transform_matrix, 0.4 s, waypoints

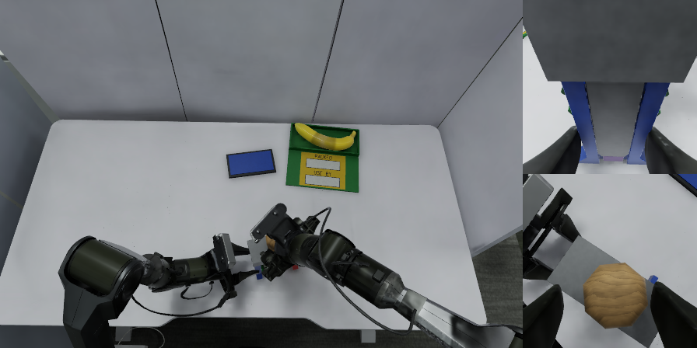R 248 -12 199, 35 34 -88, 77 -63 7, 62. L 241 41 59, 26 -83 -49, -96 -30 -1, 46. Camera 17 27 952, 46 0 -89, 3 -100 2
right matrix: 0.528 0.775 0.348 0.248 0.702 -0.629 0.336 -0.012 0.479 0.067 -0.875 0.199; gripper: 0.062
left matrix: 0.138 -0.955 0.263 0.241 -0.467 -0.296 -0.833 0.041 0.874 -0.008 -0.486 0.059; gripper: 0.046

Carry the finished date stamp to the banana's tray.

right matrix: 0.473 0.760 0.446 0.231 0.623 -0.646 0.441 -0.042 0.623 0.070 -0.779 0.238
left matrix: 0.140 -0.955 0.261 0.240 -0.479 -0.296 -0.827 0.044 0.867 -0.009 -0.499 0.056; gripper: 0.000
